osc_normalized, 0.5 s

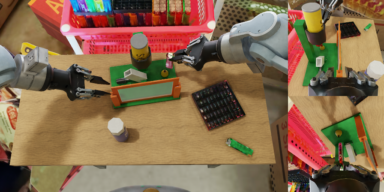R 504 -80 660, 25 66 -70, -93 36 0, 9. L 414 102 661, 10 -70 -71, -99 -13 0, 29. Camera 136 -29 1364, 34 4 -94, -1 -100 -4

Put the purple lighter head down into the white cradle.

[0.026, 0.053, -0.125, -0.001, 0.006, 0.092, 1.00, -0.003, 0.025, 0.027, 0.000, 0.000, 0.000, 0.41]
